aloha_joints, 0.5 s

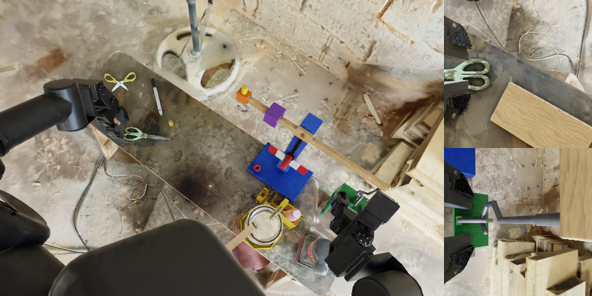R joints -20 -46 50 -110 -77 21 -55, 478 -192 190, 70 -3 -71, -4 -100 0, 36. L joints 178 120 157 -68 172 -11 54, 297 555 63, 4 -9 -99, 90 45 -1, 27. Camera 148 18 995, 29 21 -93, 58 -81 0
[3.104, 2.088, 2.743, -1.184, 2.996, -0.193, 0.942, 0.33, -0.352, -0.804, 0.870, -1.912, -1.346, 0.358, -0.964, 0.44]

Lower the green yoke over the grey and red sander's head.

[3.092, 2.093, 2.736, -1.173, 2.986, -0.194, 0.943, 0.33, -0.358, -0.794, 0.875, -1.895, -1.338, 0.359, -0.954, 0.43]
